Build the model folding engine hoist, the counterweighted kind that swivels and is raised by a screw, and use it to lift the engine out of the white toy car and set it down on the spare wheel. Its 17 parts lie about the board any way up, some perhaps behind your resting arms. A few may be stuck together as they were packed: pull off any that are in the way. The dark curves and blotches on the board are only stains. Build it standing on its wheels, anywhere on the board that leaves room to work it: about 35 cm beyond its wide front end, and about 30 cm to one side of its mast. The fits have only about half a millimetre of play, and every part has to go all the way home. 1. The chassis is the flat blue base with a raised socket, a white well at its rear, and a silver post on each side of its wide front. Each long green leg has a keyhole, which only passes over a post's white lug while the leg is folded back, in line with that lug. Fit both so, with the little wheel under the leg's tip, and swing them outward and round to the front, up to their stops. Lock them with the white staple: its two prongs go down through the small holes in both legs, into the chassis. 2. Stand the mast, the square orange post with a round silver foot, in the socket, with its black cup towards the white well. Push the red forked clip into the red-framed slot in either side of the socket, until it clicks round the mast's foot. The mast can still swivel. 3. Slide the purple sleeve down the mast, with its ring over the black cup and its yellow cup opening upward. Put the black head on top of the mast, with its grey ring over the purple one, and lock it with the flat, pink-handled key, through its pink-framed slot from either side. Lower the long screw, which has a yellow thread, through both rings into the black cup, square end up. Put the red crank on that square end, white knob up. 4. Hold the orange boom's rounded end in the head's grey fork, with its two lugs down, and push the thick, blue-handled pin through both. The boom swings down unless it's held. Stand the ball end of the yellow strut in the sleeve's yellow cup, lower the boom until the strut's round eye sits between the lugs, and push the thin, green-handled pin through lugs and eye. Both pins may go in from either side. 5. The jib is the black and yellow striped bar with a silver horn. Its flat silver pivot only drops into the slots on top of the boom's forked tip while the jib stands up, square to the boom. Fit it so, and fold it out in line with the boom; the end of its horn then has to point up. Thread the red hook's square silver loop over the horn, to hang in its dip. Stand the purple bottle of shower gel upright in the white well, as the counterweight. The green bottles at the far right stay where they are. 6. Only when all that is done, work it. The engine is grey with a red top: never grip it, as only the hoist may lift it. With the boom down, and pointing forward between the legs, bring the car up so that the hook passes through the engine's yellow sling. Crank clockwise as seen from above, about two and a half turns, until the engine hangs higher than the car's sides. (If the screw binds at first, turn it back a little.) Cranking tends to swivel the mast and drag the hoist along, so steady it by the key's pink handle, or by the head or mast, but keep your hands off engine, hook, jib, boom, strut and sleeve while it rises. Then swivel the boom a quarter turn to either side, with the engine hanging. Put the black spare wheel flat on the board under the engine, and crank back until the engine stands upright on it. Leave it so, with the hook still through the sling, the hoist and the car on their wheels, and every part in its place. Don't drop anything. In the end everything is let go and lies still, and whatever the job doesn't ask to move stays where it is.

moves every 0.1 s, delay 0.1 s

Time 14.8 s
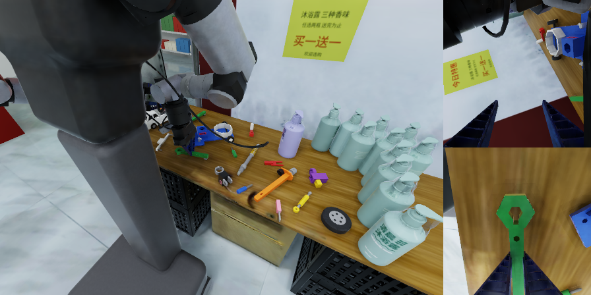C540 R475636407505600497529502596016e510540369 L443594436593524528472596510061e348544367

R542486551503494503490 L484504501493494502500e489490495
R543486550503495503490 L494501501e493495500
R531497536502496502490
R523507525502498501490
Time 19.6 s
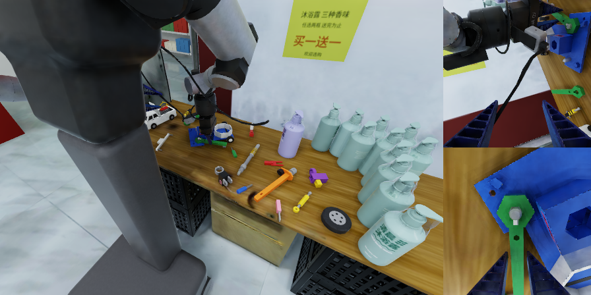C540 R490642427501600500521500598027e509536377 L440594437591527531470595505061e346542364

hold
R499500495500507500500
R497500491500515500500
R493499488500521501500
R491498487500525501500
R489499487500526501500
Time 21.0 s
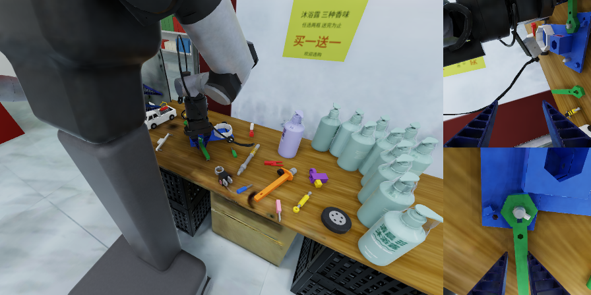C540 R479642415501600500597499526027e506543369 L440594437591527531470595505061e346542364

R483500500500526501500
R484499502500527501500
R485500502500527500500
R485500504499526500500
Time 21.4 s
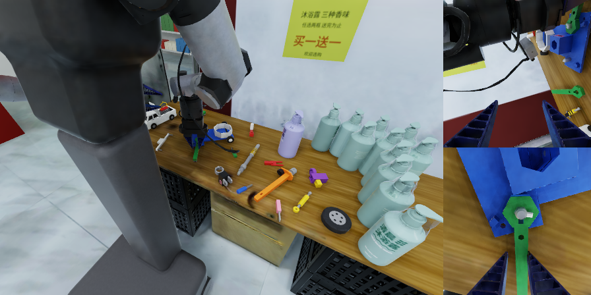C540 R473642416501600501599499486027e501545368 L440594437591527531470595505061e346542364

R485500505499526501500
R487500507500527501500
R488501507500527500500e492498506
R488501509500526500500e493496509
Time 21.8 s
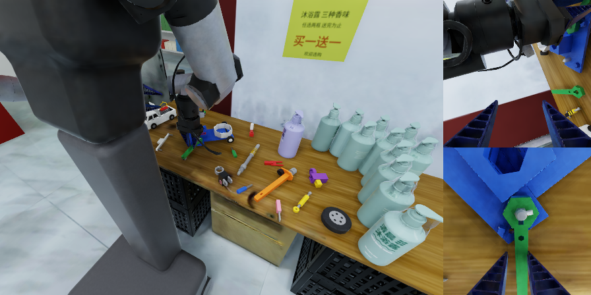C540 R467642417500600500586500448027e496546369 L440594437591527531470595505061e346542364

R490500511500525500500
R491499510500521500500
R494499509500517500500
R497500506500509500500
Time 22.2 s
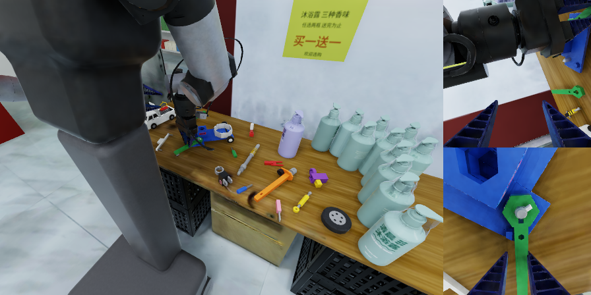C540 R464642421501600499566499425027e493545371 L440594437591527531470595505061e346542364

R499500503e503497503
Re504498502
hold
hold
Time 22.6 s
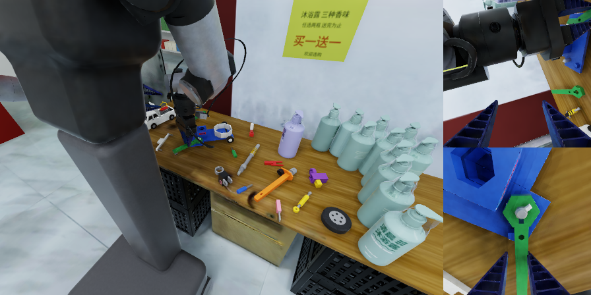C540 R463642421500600499564499423027e493544372 L440594437591527531470595505061e346542364

hold
hold
hold
R499490500 L498502492507504502500
R499480500 L496504485514508504500
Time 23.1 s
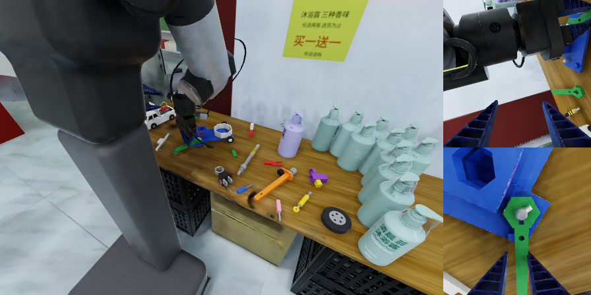C540 R464640421501600499564499423027e494544372 L440594435592526529470595510061e346542364

R499477500 L493508476521513506500
R499479500501500502500 L492510471527517508500
R497481493500500512524e529498490 L491512470529519508500
R495482486499500520524e538498482 L491512472530519508500
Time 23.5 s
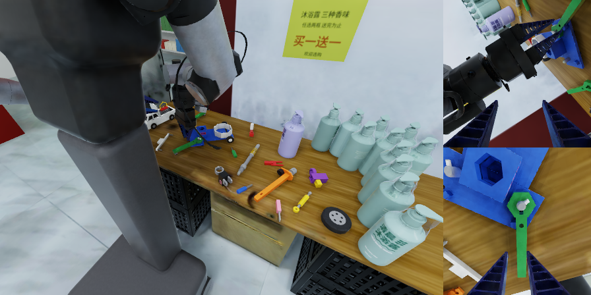C540 R462631420492600499564504423038e500544369 L437598424595528517468579552061e346541362

R498487483499500524522 L491512474531519509500
R492490481499500528510 L492511475531520509500
R498494484498501522505 L492511476531521508500
R499497489498501515500 L492511478531521508500
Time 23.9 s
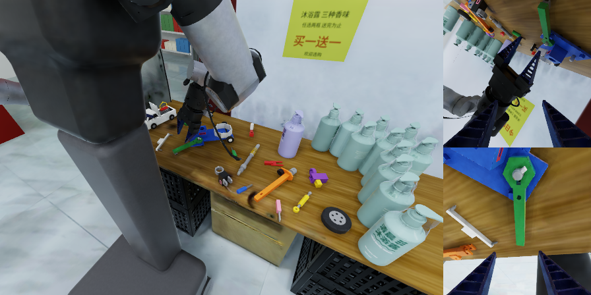C540 R460627413459591497560524424059e511545361 L434603413593535504481542589061e345540362

R499499495499501507500 L493512481530520508495
R502501497 L494512482530521508495
L495513484530522508494
L495514487530522508500
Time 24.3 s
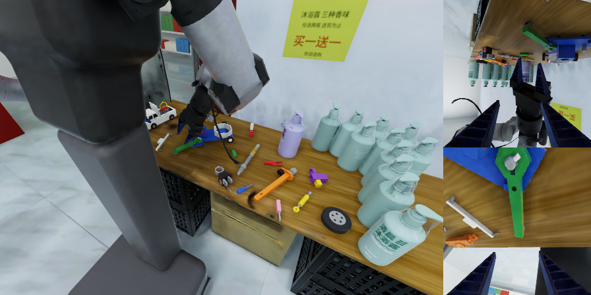C540 R460627412453588496558527423059e512545359 L430610405586550493513491599054e343539363

L496516494530522508495
L497517499530523508500
L499519511530524508494e503508517
L501521520529524508495e506511523
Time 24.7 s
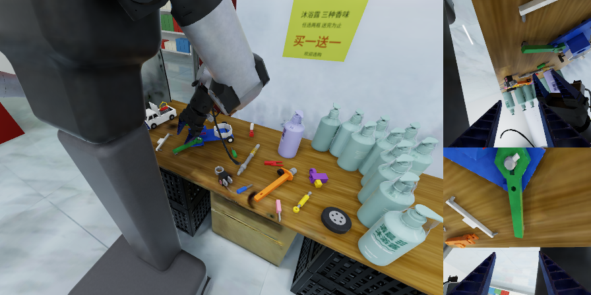C540 R460627412453588496558527423059e512545359 L428617405577563490543459580049e342540369

L505520532528525508493
L507521537527525510495
L512518544528525510494
L515515544528525510500
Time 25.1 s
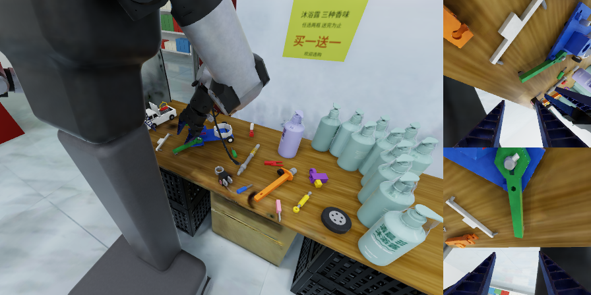C540 R460627412453588496558527423059e512545359 L430626419564577493573443538041e346544382

L519511549529524510500
L523509550529523511500
L528504553529523511500
L532500553529523510500
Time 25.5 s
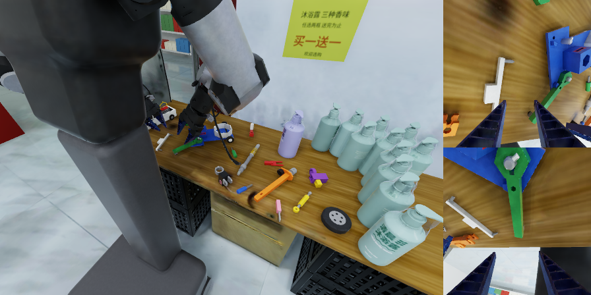C540 R460627412453588496558527423059e512545359 L438630441550586509586452486039e355548397

L534499556530522511500e539508526
Re504497502 L536499557530521511500e542506524
Re505497502 L537501555527520510500
L534505555526519510500
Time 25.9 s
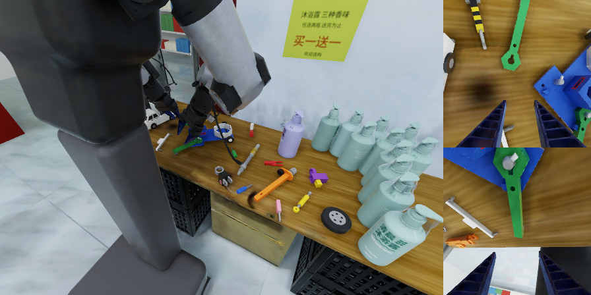C540 R460627412453588496557527423059e513545359 L451630465542585532581481444039e370551408

L527510540518512507500
L519513525510507504500
L507510511504503503500
L502503504
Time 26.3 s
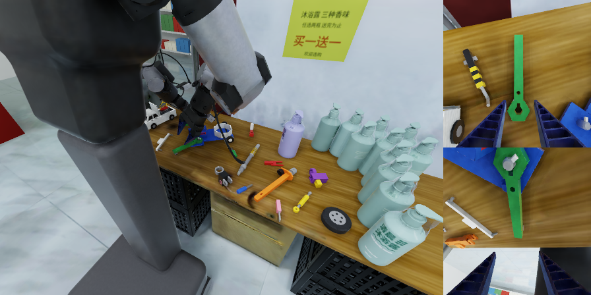C540 R460627412453588496558527423059e513544359 L459634477541581542574498432039e381550414

hold
hold
hold
L505507504
L508513508500500501500
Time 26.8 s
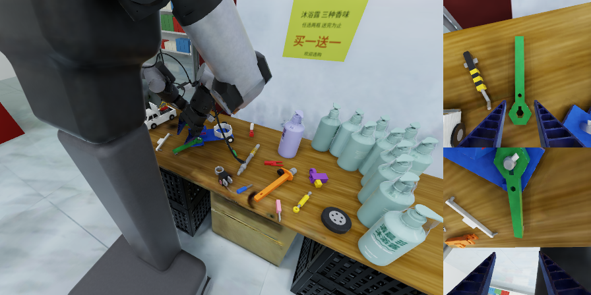C540 R460627412453588496558527423059e513544359 L460635478540581543574499433039e384549415

L510518511
L511521512
L508518509
L505514507
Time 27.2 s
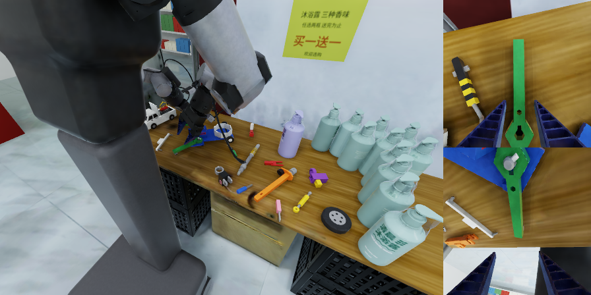C540 R460627412453588496558527423059e513544359 L465643482540581543574499432039e394547418

L502507504500500501461
L500502502500500501461
L500500500500500500476
L500500500500500500485
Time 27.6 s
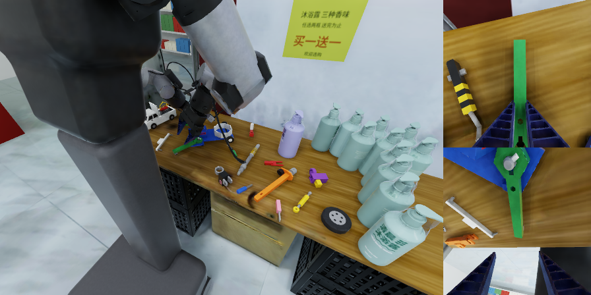C540 R460627412453588496558527423059e513544359 L465644483540581543574500432016e398546419

L501500500500500500485
L501500500500500500485
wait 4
R508501501507501501500 L500491499
R516503502514502501500 L500482499
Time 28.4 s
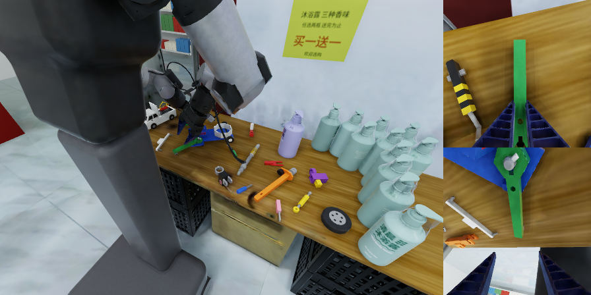C540 R461626413452588500557531424059e515544355 L465643482539582542574500432016e397546418

R526505499521503502500 L510479489501501501490
R529504501527504503500 L520482477502501502490
R527505498522504503500 L533480460499506500490
R518503498515503502500 L538477450497511500490e498501498
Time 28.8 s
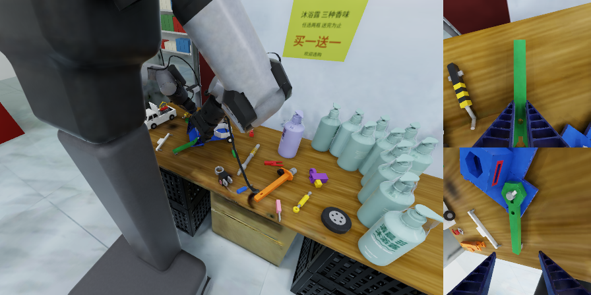C540 R472629413450581530553556436059e521545339 L472635474538583541571502430016e395548416

R509501501508502501500 L531485459496512502490e505495507
R503501499 L523495470495512504490
L511501487497506503490
L504504496
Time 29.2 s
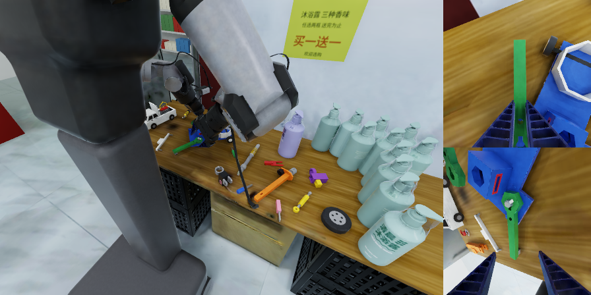C540 R474629413450579536552561440059e521545333 L482632460541586530561499421016e397547417

L499505501
L500504501e501495508
L502501500e501495508
L500499502
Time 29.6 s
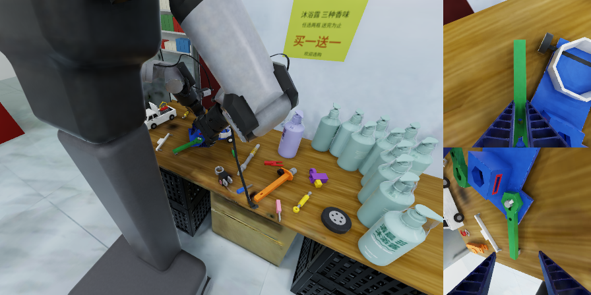C540 R474629413450578537551561440059e521545332 L481634460540586530561499421016e398546418

hold
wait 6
L502502501500501501490
L503504501
L503504500
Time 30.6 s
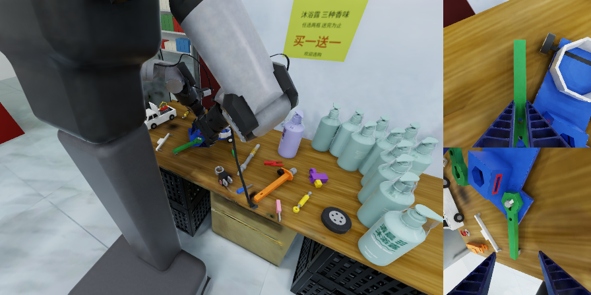C540 R474629413450578537551561440059e521545332 L482635461540587530560500420016e399545419

L501503499
L500502500e501496506
L501502499e501495507
L499502501
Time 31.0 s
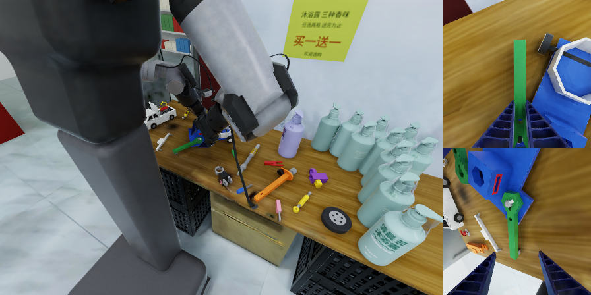C540 R474629413450578537551561440059e521545332 L482635460540587530560500420016e400545420

L499503500
L499503501
L500503500
L501502500
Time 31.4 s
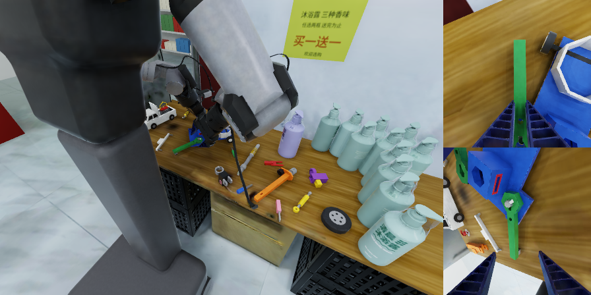C540 R474629413450578537551561440059e521545332 L482636461540587530560500420016e400544421

L501502499e502496505
L500504499e503496505
L499506501
L499508501
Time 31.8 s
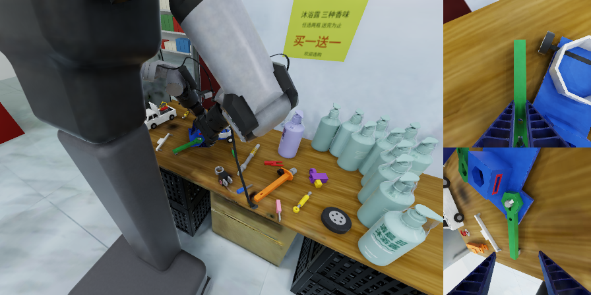C540 R474629413450578537551561440059e521545332 L482638461540587530560500420016e401543422

L499508501
L499508500
L500508500
L500508500
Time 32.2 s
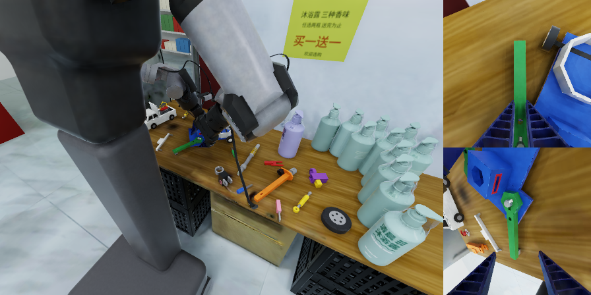C540 R474629413450578537551561440059e521545332 L482641461540587530560500420016e403543421

L500506500
L500503500e502497504
L499501499e500497504
hold
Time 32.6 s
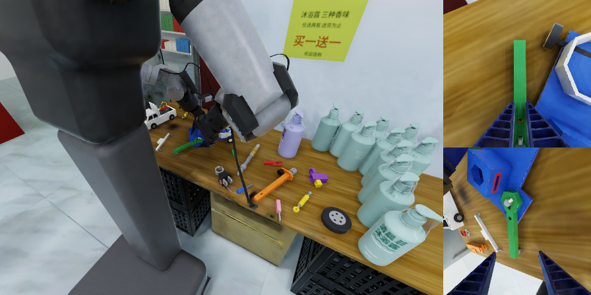C540 R474629413450578537551561440059e521545332 L483642461540586530560500420016e405542421

hold
hold
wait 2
L499501500500500500514
L499501500500500500513
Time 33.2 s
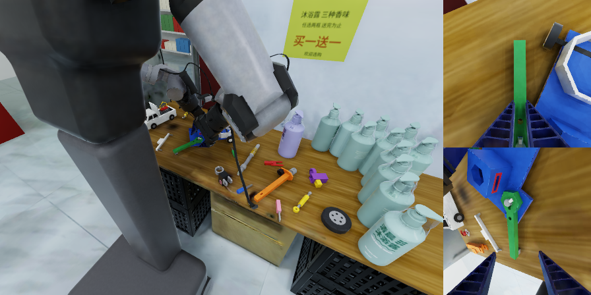C540 R474629413450578537551561440059e521545332 L482642461540586530560500420017e405542421

L500501500500500500510
hold
hold
hold
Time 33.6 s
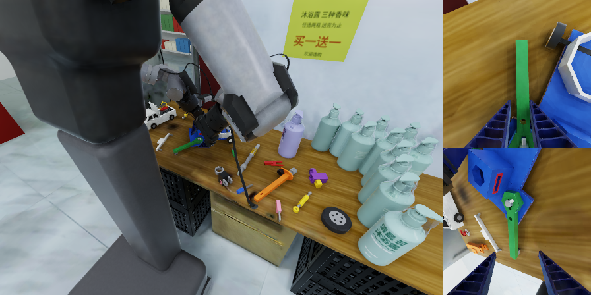C540 R474629413450578537551561440059e521545332 L482642461540586531560501420026e405542421

L498500503499493499500
L496500507498485498500
L491500512496478499500
L488500514494474499500
L486500515494473499500
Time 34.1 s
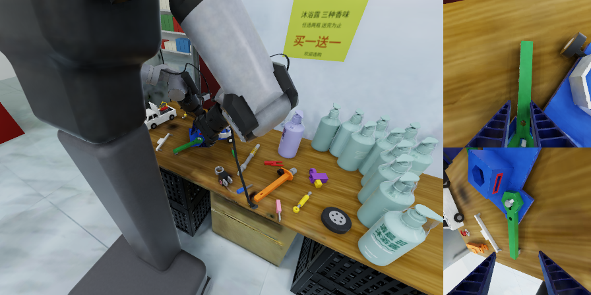C540 R474629413450578537551561440059e521545332 L479642464532588536581494441027e407543419

L485500514493473499500
L484500510492474498500
L483500507492474498500
L484500503490474498500
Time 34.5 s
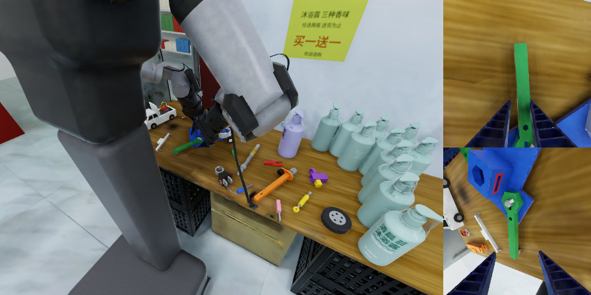C540 R474629413450578537551561440059e521545332 L473642468521591536597487478027e409542419

L484500501489474497500e499495508
L485500501489474496500e495496510
L484500502490476496500
L486500498489476495500
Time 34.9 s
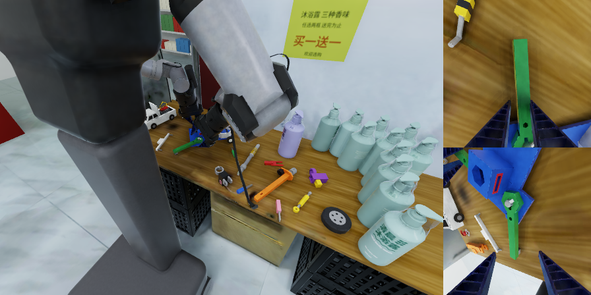C540 R474629413450578537551561440059e521545332 L468643467515595527596480517027e408541421

L486500496489475494500
L487500494489475493500
L488500494488476493500
L489500493489476492500
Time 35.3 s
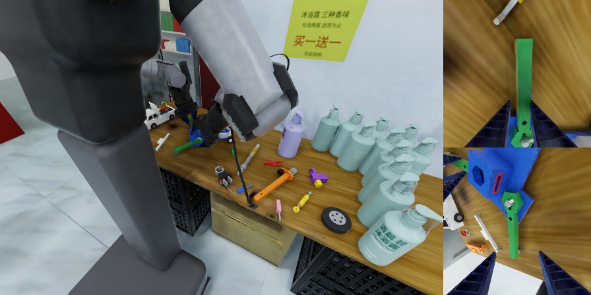C540 R474629413450578537551561440059e521545332 L463643463518597515579477557027e401544421

L489500493489476491500
L489500490489476491500e473507498
L490499490490475491500e472507496
L493499490492477491500
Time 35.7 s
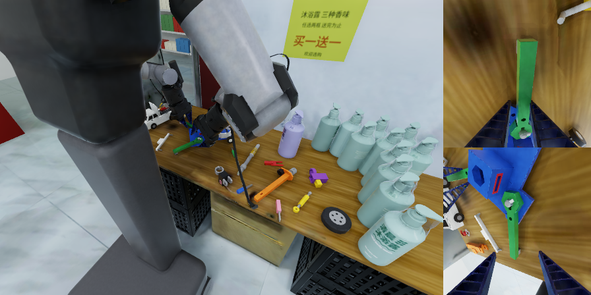C540 R474629413450578537551561440059e521545332 L460643460526596508553479582027e393547419

L495499488492476490500
L496499491494480492500
L496499493495484494500
L498499498498491496500
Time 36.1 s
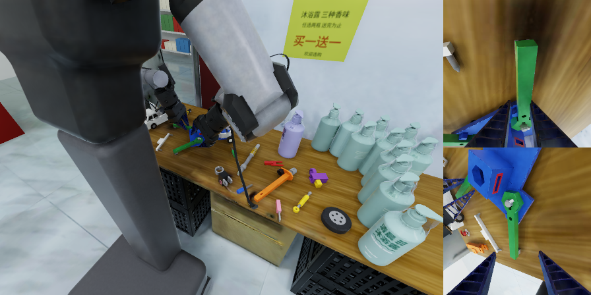C540 R474629413450578537551561440059e521545332 L459642455535594507524483596027e385550414

L498500501
L498500502
L498500502
L498500501
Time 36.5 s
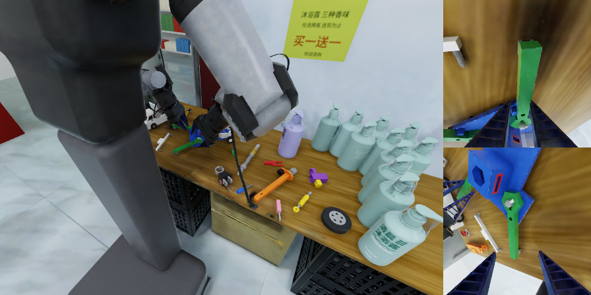C540 R474629413450578537551561440059e521545332 L459642455536593508522483596027e384551412

hold
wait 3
L499489501
L500478501
L502475497504504499500
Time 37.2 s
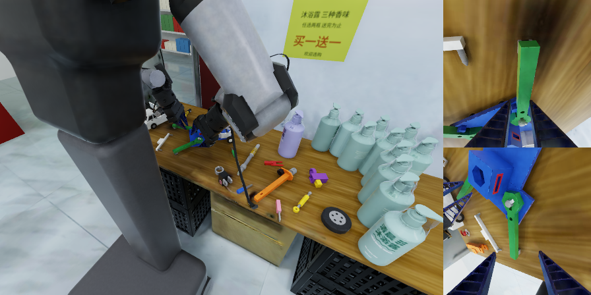C540 R474629413450578537551561440059e521545332 L458638455535593508522483596027e381551411

L502478492507508499500
L500489480514517498500
L501495473520525496500
L500504464522528496500
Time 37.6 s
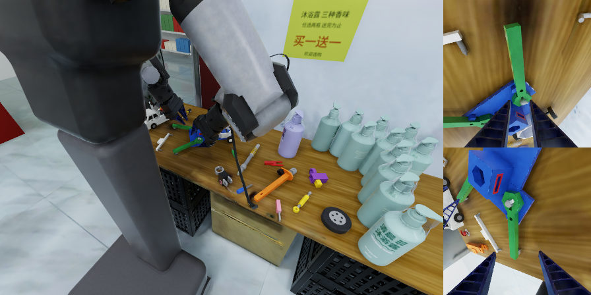C540 R474629413450578537551561440059e521545332 L458633449541589518542464583027e373552407

L501505464523529496500
L497511458521528504500
L493515456521527511500
L488512456515524520500
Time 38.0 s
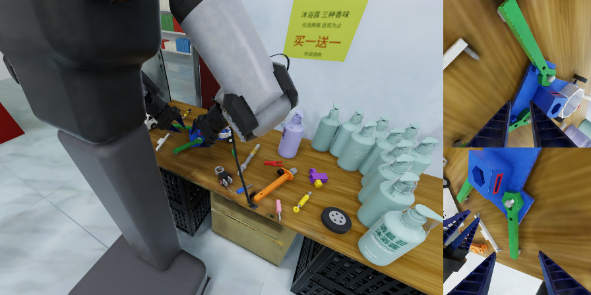C540 R474629413450578537551561440059e521545332 L457636435546584529572445543027e365552399

L478510460510520528500
L471493471507524527500
L464482477503528525500
L458479487502528522500e490492519
